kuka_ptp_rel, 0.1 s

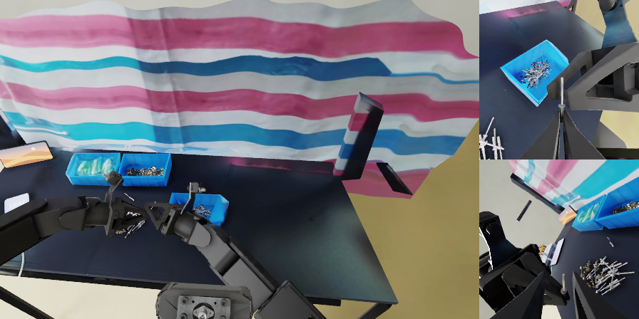R joints -21 -1 47 -85 -71 -4 20, 421 188 141, 46 88 -7, 46 -31 -83, 28. L joints 45 -62 -73 89 86 -34 -21, 406 209 125, 26 -84 -47, -76 -48 44, 3. Camera 4 -29 883, 62 1 -79, 5 -100 3

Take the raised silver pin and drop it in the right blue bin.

R: PTP_REL {A1 -0.04, A2 0.06, A3 0.03, A4 -0.05, A5 -0.04, A6 -0.07, A7 -0.01}
R: GRIP(28.5)
L: GRIP(0.0)
